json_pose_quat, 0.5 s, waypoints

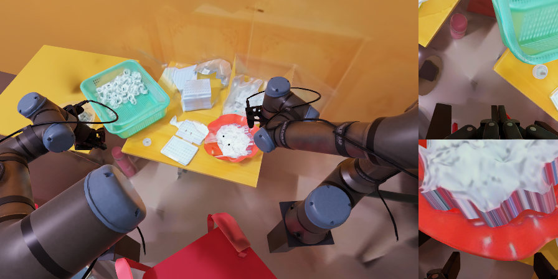R 357 -285 46, 0 0 -100, 100 -2 0, 88. L 310 360 125, 10 -29 -95, 32 -90 30, 4. Camera -193 -28 964, 52 -2 -86, -6 -100 -1
{"right": {"position": [0.357, -0.285, 0.046], "rotation": [0.000, 0.713, 0.701, 0.003], "gripper": 0.088}, "left": {"position": [0.310, 0.360, 0.125], "rotation": [0.152, 0.973, 0.170, 0.026], "gripper": 0.004}}

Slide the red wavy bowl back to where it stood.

{"right": {"position": [0.347, -0.292, 0.076], "rotation": [0.000, 0.712, 0.702, 0.002], "gripper": 0.087}, "left": {"position": [0.309, 0.360, 0.125]}}
